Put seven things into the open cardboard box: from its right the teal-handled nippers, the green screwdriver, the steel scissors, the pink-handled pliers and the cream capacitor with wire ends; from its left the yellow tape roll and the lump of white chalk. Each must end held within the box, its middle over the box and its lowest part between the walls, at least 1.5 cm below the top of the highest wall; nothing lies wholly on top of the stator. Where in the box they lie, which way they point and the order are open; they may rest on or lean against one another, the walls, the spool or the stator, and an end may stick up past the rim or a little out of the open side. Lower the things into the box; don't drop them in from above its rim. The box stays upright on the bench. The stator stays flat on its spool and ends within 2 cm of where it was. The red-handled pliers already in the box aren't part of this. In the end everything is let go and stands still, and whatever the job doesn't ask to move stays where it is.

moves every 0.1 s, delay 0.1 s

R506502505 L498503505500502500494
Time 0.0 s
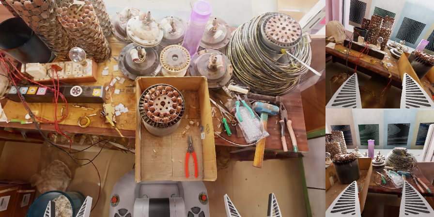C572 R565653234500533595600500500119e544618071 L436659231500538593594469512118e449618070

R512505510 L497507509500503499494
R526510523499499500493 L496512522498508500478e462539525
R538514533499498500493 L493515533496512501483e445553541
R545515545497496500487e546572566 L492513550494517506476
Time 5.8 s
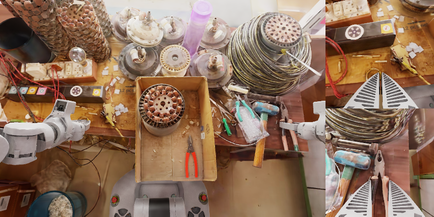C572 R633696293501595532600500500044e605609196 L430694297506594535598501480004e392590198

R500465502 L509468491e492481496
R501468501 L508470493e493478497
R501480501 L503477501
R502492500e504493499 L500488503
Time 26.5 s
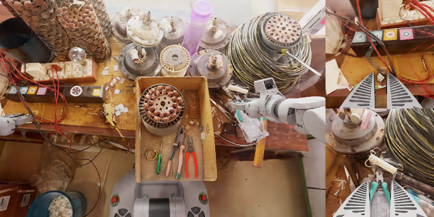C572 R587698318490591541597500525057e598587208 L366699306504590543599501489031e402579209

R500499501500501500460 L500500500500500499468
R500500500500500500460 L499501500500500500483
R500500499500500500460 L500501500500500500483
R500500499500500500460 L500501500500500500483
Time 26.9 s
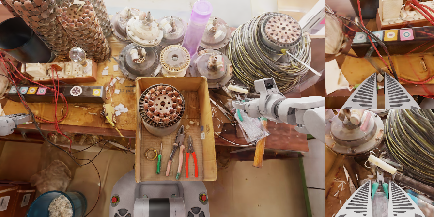C572 R587698318490590541597500524046e598587208 L365699306505590544599500489018e402579209

R502495498 L500498498
R502490497 L500494497
R503478494 L499487495
R504469490 L497482492
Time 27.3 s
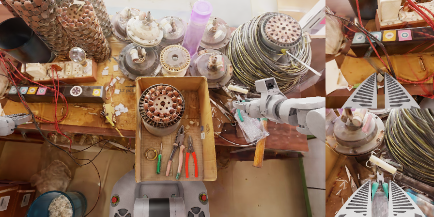C572 R587695318490590542597500524046e600584207 L366697306505590544599500488018e400576207

R504466492 L496474489
R504469494 L495468487
R503482496 L495470490
R503494497 L496476492
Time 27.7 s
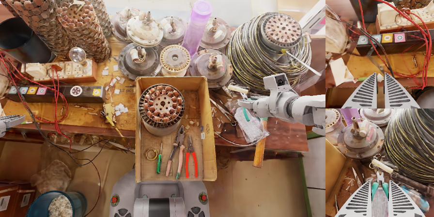C572 R587683316490590542597500524046e604577205 L366688302505590543599500488018e393568201

R502501497 L497488495
R502502497 L497495498
R502502497 L497500498
R501501498 L497501498
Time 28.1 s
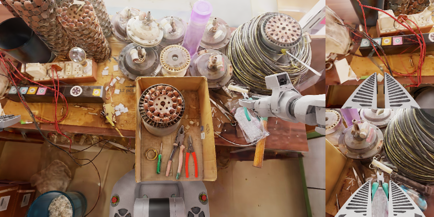C572 R587682315490590542597500524046e604576204 L365684301505590544599500489018e391564197

L497501498
L497501498
L498500499
hold
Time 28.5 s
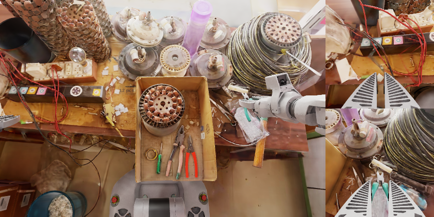C572 R588682315490590542597500524046e605576204 L365684300505590544599500489018e391564197

hold
hold
R496494498499501500490
R492487495499503500490
R479473489498505500490
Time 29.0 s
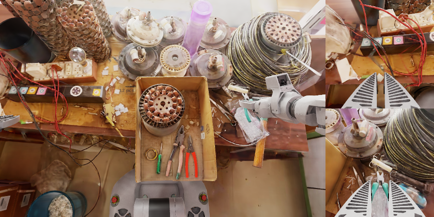C572 R587681313491591540598500522046e605574204 L365684300505590544599500489018e391564197

R469461484498506500490
R457456477497507500490
R450456472497508501490
R444464468498507501490e504489494
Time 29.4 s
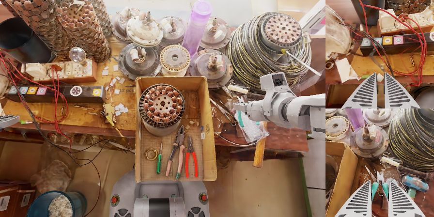C572 R574669304495593536599501511046e606568202 L365684300505590544599500489018e391564197

R442470468499507500490e502491496
R441484463498508500490
R439487465500507500490
R437498466501507500490
